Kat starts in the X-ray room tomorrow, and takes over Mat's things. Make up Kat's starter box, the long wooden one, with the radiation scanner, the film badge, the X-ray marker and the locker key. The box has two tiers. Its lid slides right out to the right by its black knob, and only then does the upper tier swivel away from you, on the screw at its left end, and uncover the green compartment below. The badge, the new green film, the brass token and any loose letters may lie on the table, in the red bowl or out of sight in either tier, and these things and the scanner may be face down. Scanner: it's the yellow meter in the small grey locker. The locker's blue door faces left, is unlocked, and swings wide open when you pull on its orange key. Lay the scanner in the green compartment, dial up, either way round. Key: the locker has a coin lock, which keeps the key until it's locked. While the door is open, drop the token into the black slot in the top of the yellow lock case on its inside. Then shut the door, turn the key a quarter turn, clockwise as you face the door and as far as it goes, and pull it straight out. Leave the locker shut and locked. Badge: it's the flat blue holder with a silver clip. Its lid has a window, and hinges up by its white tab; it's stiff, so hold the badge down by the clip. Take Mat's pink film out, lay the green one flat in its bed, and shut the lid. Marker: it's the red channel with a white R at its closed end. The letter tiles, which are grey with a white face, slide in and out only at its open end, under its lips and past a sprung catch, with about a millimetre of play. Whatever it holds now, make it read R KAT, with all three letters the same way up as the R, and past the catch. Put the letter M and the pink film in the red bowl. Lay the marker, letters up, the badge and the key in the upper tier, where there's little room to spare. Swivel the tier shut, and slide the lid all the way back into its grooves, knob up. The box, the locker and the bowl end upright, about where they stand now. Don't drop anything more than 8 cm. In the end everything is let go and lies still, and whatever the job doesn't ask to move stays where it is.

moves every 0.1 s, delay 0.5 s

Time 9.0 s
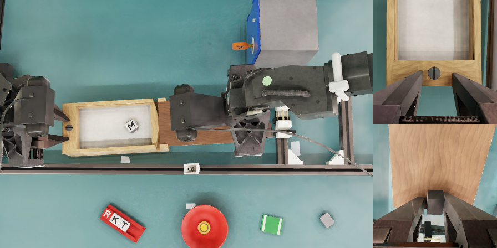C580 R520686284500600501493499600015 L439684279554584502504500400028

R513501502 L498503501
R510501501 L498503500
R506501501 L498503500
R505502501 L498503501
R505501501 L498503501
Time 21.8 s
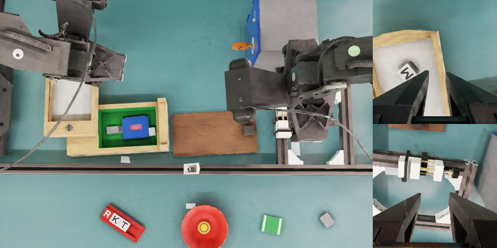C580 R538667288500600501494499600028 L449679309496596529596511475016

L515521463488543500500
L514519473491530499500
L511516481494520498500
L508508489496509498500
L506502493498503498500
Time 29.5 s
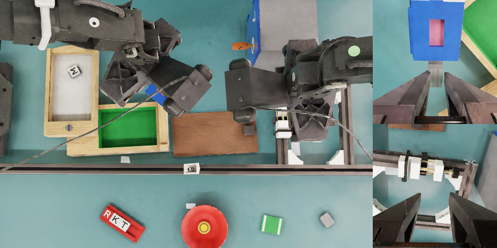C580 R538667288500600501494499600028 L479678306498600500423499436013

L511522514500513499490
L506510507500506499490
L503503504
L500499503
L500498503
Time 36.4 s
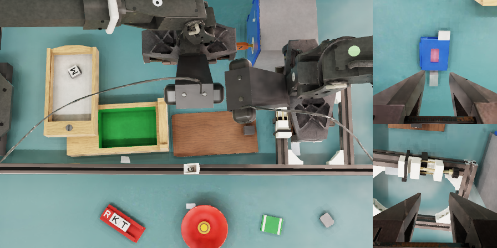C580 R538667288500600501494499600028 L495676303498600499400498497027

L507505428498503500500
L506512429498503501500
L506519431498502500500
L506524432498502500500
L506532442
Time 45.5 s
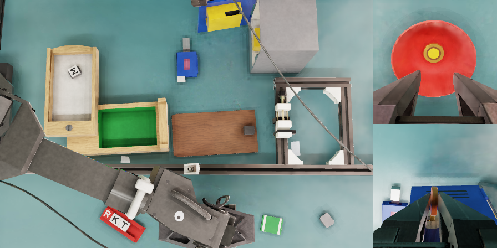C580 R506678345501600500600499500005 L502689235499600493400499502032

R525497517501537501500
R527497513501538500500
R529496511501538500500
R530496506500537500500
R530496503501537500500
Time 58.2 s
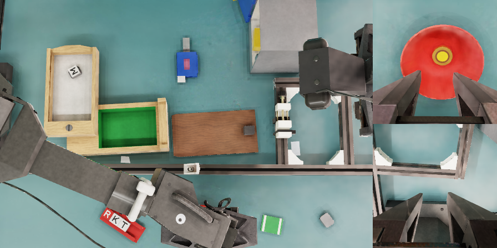C580 R560655289500600501501499600024 L503689234501600492400501501032

L490522498501501504500
L491519499501501504500
L490519498501501504500
L490519498501501504500
L491519499502501504500
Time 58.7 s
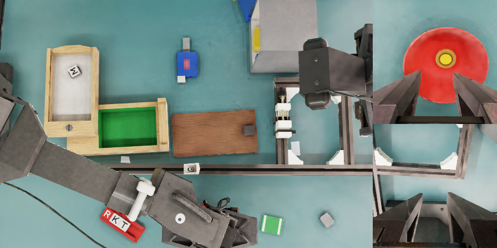C580 R560655289500600501501499600024 L504690233502600491400502501032

L493514498501501503500
L495507498
L498503500
L499502500
hold
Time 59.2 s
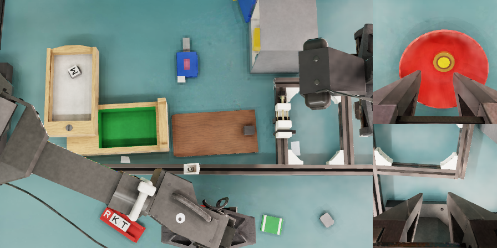C580 R560655289500600501501499600024 L503693233501600492400501501032

hold
hold
L500503501
L500505500
L500506500
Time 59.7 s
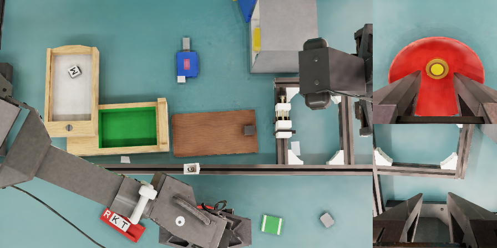C580 R560655289500600501501499600024 L501695233499600492400499502032

L500506500
L500504499
hold
L500500499500501500468
L501499500500500500468
L500499500500500500477
L500499500500500500478
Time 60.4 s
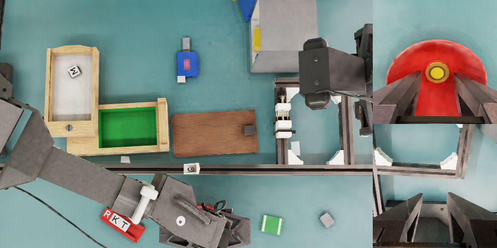C580 R560655289500600501501499600024 L501697233499600492400499502032

L501499500500500500478
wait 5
L501500500500500500481
hold
hold
hold
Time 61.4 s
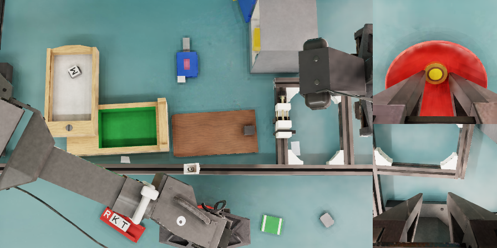C580 R560655289500600501501499600024 L501697233499600492400499502019

L500499500
L500497499
L500496499500500500533
L501497500500500500533
L501498499500500499524
L502497500500500499507
L502497500
L501498499
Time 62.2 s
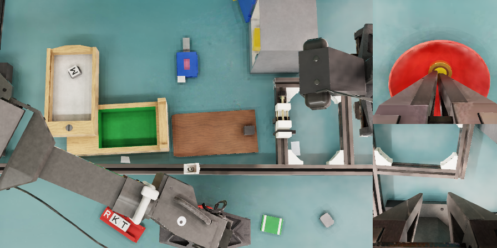C580 R560655289500600501501499600024 L501697233498600492400498502008

L501498499
L501498501
L500498500
L500501501
L500502501
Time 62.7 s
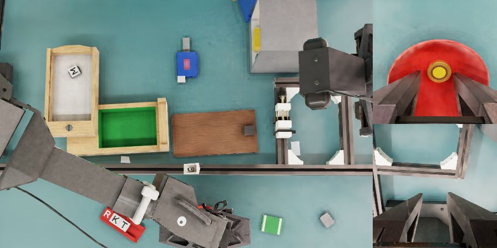C580 R560655289500600501501499600024 L501697233498600493400498502032

L499504502
L499505502
L498505502
L497505502
L497505502
L497505502
L497505503
L497505503
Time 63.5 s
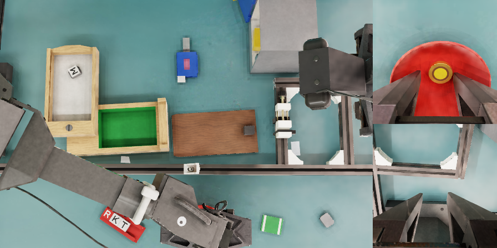C580 R560655289500600501501499600024 L502697233500600492400500502032

L497505503
L498504502
L498504501
L498504502
L497504502
L495504500
L496504501500499501467
L497503501500499501467
L497503501500499501479
L497504501
L497503501
L497503501
L497503501
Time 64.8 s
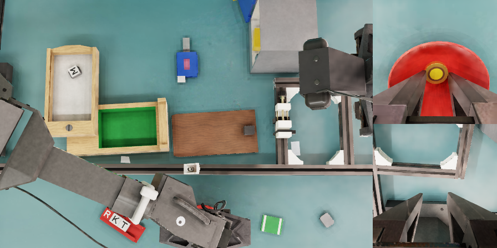C580 R560655289500600501501499600024 L502697233500600492400501502004

L497503501
L497503502
L497503501
L497503501
L498503501
L497503501
L497503501
L497503500
L498498500
L499492501501498502500
L500489501503484503530
L503488500504471502530
L504488499505461502522
L504489498506456502505
L503489498507455502500
L504489498507454502500
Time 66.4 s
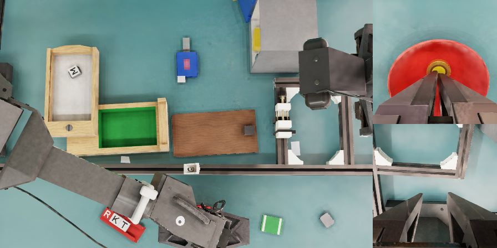C580 R560655289500600501501499600024 L500696233497600494400497495007

L504491498506458502500
L504492498506461502500
L504498499504476501500
L505503498502489499500
L505506498500496498500
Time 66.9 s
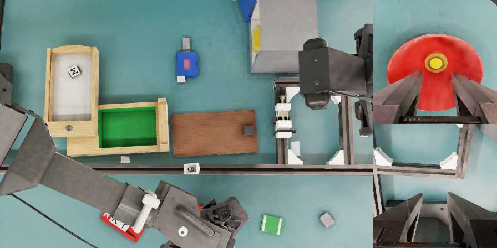C580 R560655289500600501501499600024 L500694233493600501427496432029

L505506498500498498500
L505502498
L504499499
L503497498
L504496498
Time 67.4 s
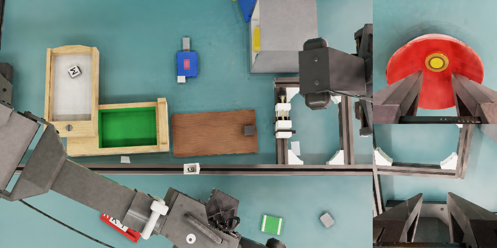C580 R560655289500600501501499600024 L500696233489599504455499411029

L504495498
L504496499
L502497498
L502497499
L501498499
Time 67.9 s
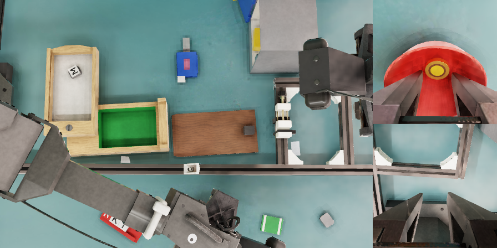C580 R560655289500600501501499600024 L500697233489599504455499410029

hold
hold
hold
hold
L501502501
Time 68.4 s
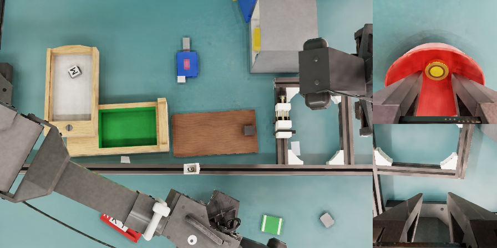C580 R560655289500600501501499600024 L501696233490599504456499410029

L500504501
L500506501
L500508501
L499508502
L498507501
L499505502
L498504502
L498505502
L497504502
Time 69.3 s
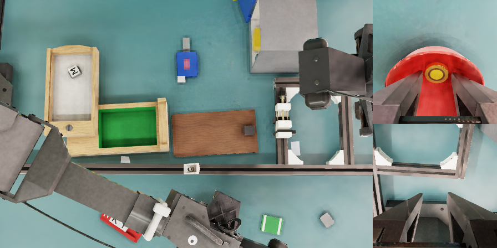C580 R560655289500600501501499600024 L502697233491600504456500410029

L498504502
L498504503
L499502501
L498502500
L498502501
L498502500500500500471
L499501501500500500471
L499501500500500500478
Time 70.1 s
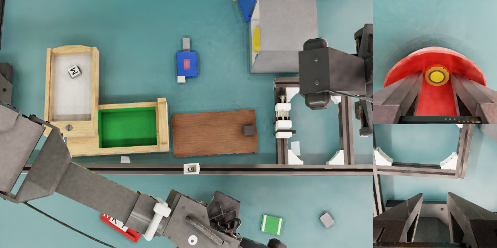C580 R560655289500600501501499600024 L502698233491599504456500410029

L500501501500500500478
L499501500500500500478
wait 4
L499489500
L499478500
L500465506499499497490
L504454512497497493490
L507444529494494485490
L509443547492490479490
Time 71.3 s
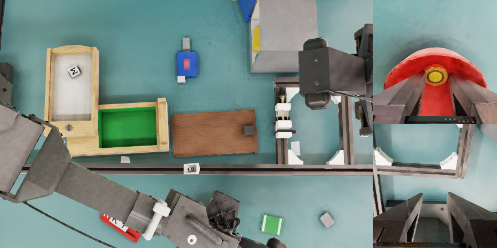C580 R560655289500600501501499600024 L501698233491599504456500410023

L511448560491487473490
L509454565491486471490
L508461566492485468490
L506467566492485467490
L506471566494486466490
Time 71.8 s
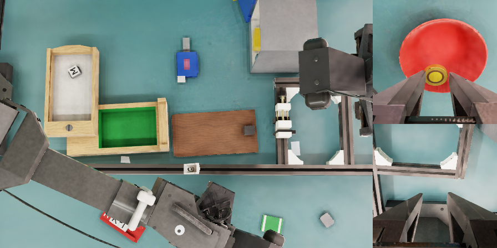C580 R560655289500600501501499600024 L500685240500600500460500409023

L506474568495485465490
L506477569496485466490
L506478570497485466490
L505482571499485467490
L504485571501484468490
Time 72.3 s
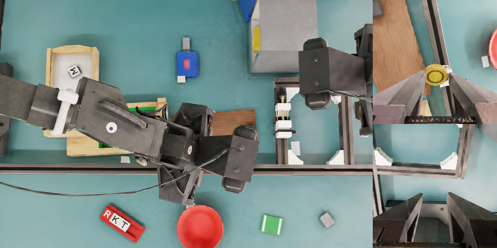C580 R560655289500600501501499600024 L503671269544589494481503402023

L503486570502486470490
L503488572503485472490
L503493572504486475490
L502497572504486476490
L501500567504487480490
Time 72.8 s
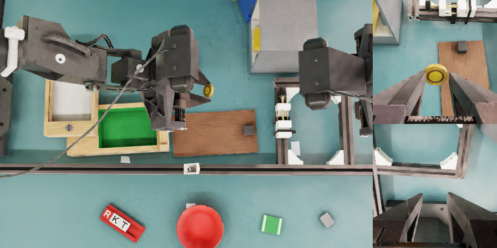C580 R560655289500600501501499600024 L504665299581558506506503400023

L501499562504488482490
L501499546503492487490
L503497532503494491490
L504496517502497495490
L505496509501499497490
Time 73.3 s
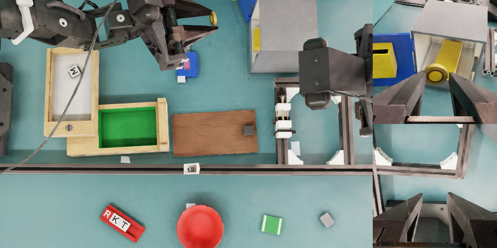C580 R560655289500600501501499600024 L505661329594523527527501404023

L504497506
L503497506
L503497505
L503497505
L501497504
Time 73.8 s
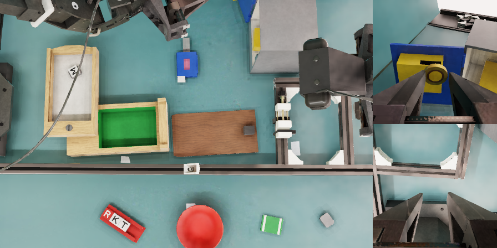C580 R560655289500600501501499600024 L505662341593512534535500406023

L500499503
hold
hold
hold
hold
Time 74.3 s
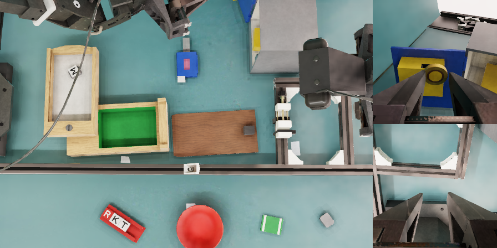C580 R560655289500600501501499600024 L506661342593511535535501406023

L509501505500502499490
L517503508500504499490
L514504506500503500490
L512504506501503501490
L513504504501503501490
L513504505500503501490
L510503504
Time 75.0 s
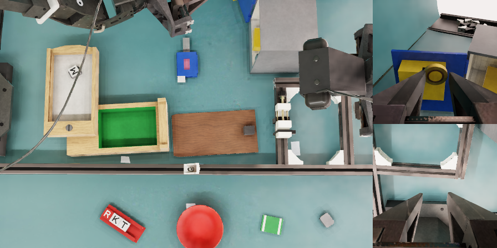C580 R560655289500600501501499600024 L509662343594510533533500406023

L507503503
L507504502
L507503502
L506502501
L505504500
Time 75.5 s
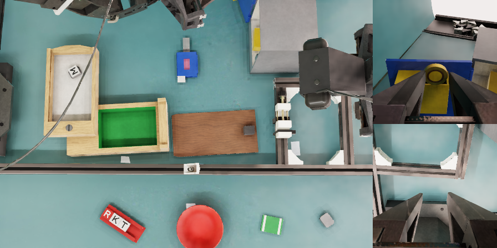C580 R560655289500600501501499600024 L514663346595510530530501405023

L505504499
L503503499
L502500498
L502499498
L502498498
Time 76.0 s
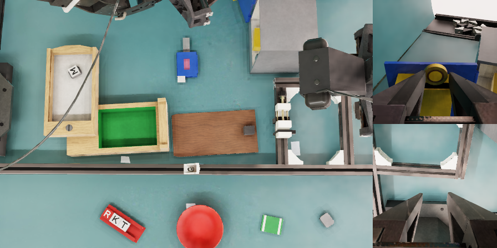C580 R560655289500600501501499600024 L516664347595510529529501404023

L501498498
L501499497
L501499497
L501499498
L500499498
hold
L500499499
hold
L500501499
L500503499
L500505499
L500508499
L500508500
L500506499
L500504499
L500503499
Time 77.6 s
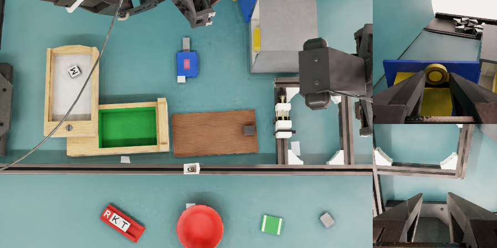C580 R560655289500600501501499600024 L517666347595510529529501404023

L500503500
L500503500
L500503500
hold
hold
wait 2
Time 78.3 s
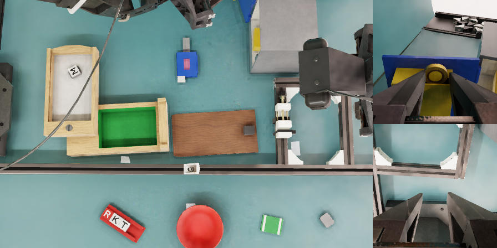C580 R560655289500600501501499600024 L517667347595510529529500404023

hold
hold
L500500500500501500514
L500501500500501500510
L500500501500500500508
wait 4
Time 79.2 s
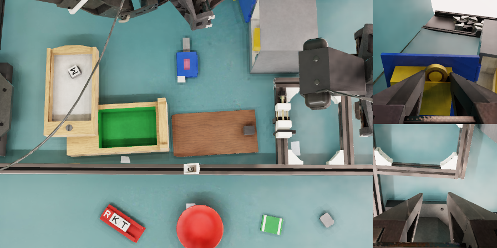C580 R560655289500600501501499600024 L517668347595510529529501404032

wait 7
L500497499
L500495500
L495493499
L490491497
L479491493
L469493490
L478496479500502500500
L490498470500504501500
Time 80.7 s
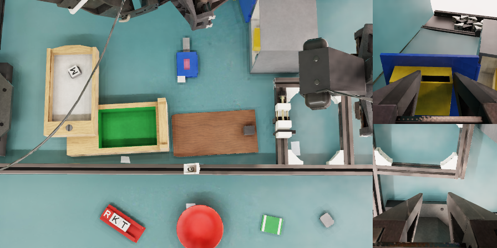C580 R560655289500600501501499600024 L517668347595511529529501404032

L504506463500507503500
L512513460500510504500
L514518464500510505500
L510517476500506504500
L508518484500505503522
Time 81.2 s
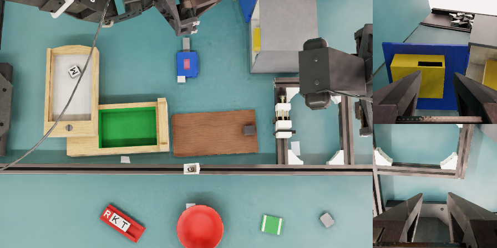C580 R560655289500600501501499600024 L510667342595512528528500404032

L506519488499504503522
L505519490499504502513
L504516490500504502500
L504513490500504501500
L504509491500503501500
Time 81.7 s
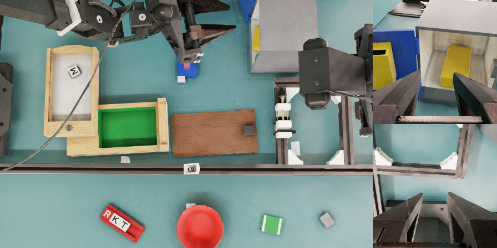C580 R560655289500600501501499600024 L515672328597517516516501401040

L503506493
L502506494
L501508495500502501500
L501508496
L501508495
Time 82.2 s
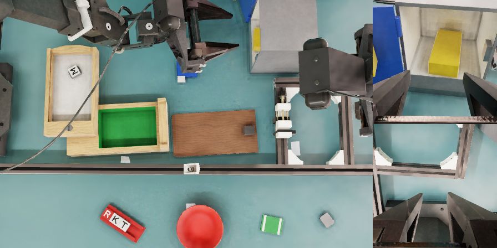C580 R560655289500600501501499600024 L517679326597520512512501401053

L501505496
L501503497
L501500498
hold
hold
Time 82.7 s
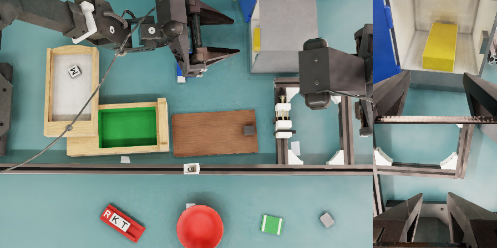C580 R560655289500600501501499600024 L517682324597521510510501401053

L500500498
hold
hold
hold
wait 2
L507504500500502500500
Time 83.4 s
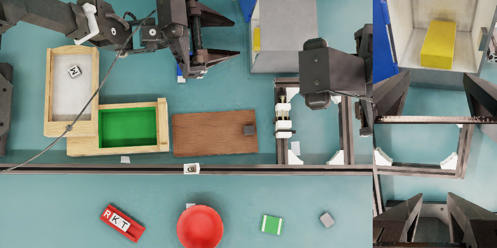C580 R560655289500600501501499600024 L518683324597521510510500400053

L515508500
L520509501
L519508501499501500500
L513504501
L511502501
L511500501
L509500501
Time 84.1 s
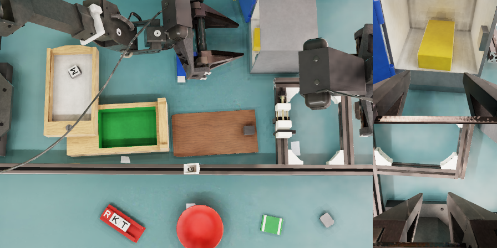C580 R560655289500600501501499600024 L522685324598520508508501400053

L508500500
L509500501
L510500502
L507499501
L507498502
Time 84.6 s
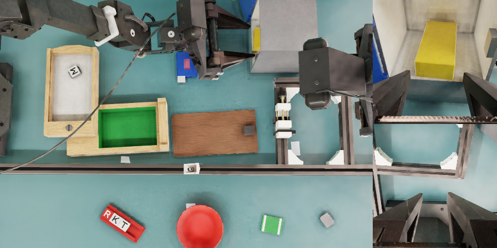C580 R560655289500600501501499600024 L526687324598521507507501400053

L508498502
L506498502
L504497501
L502497501
L501498501
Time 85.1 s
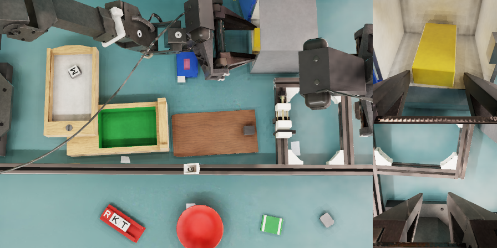C580 R560655289500600501501499600024 L529688324598521507507501400053

L501498501
hold
L501497500
hold
hold
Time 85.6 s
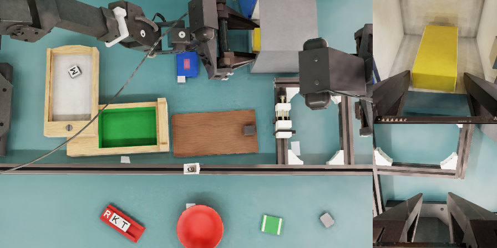C580 R560655289500600501501499600024 L531688324598521507507501400053

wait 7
L500499501500500500460
L500499500500501500460
L500499500500501500460
L500499501500500500461
L500499501500500500461
L500499501500500500461
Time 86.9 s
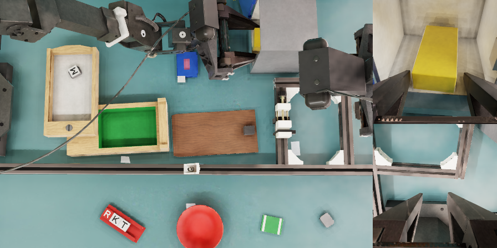C580 R560655289500600501501499600024 L531688324597521507507501400041

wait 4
R478495509494500505532 L498494501
R457489518489501510532 L496489501
R442485527485504516519 L488485501
R437482528483506520500 L480485502
R436481528484507524500 L469487502
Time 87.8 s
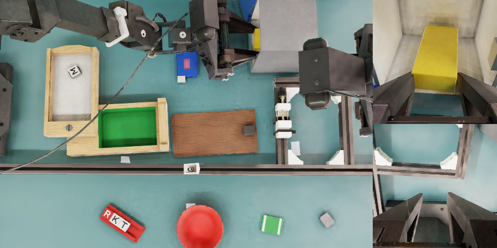C580 R560655289500600501501499600024 L531688324597521507507500400040

R435480527485509527500 L462487504
R435480527488511528500 L457488504
R435479528491512528500 L456489503
R440479526494512524500 L461486500512503500490
R446480524496511520500 L466483495525506500490
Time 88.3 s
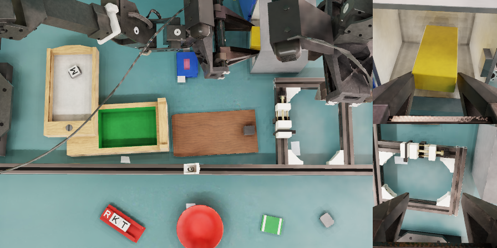C580 R539650297479596481501520598055 L526682323598521506506501400040

R460483519498508514500 L473481492540510499490
R472486514499505510500 L478482489548513498490
R485489508500502506500 L482484490552513497490
R492491505500501504500 L483487491552512497490
R496492504500501503500 L484488493552511496490
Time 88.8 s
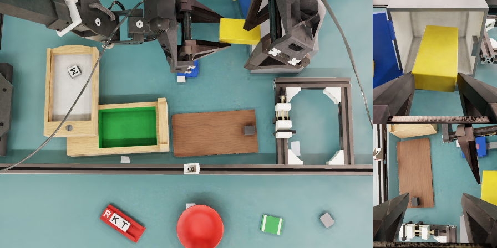C580 R513644308444579476507534594055 L511674323598519505503515401040

R497492504500501503500 L484487493552511495490
R497491504501501503500 L484489493552510495490
R498492504501501503500 L485490493552509494490
R499494503 L485490492551509494490
R499495502 L485490492551509493490
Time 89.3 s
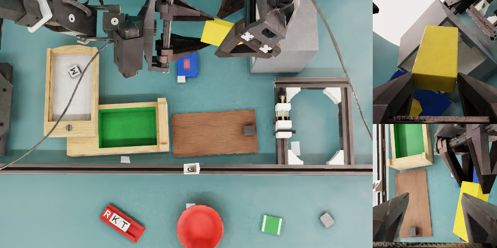C580 R507643310439575477508535593055 L505665319599513498489579440040

R500495501 L484490493551508492490
R500496499 L484489492551508491490
R500496500 L484488492548507491490
R500498499 L484488492544506492490
L487493494531504494490
